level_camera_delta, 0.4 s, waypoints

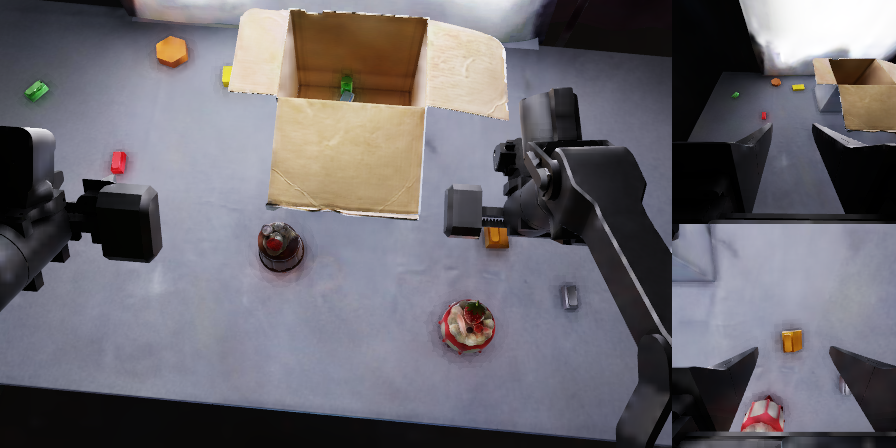R 223 685 269, 1 98 21, 100 1 -6, 85. L -234 471 228, 6 66 75, 100 1 -8, 46. Camera 747, 0 93 37, 100 0 0

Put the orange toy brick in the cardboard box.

R500512501500499500477 L500500500500500500499
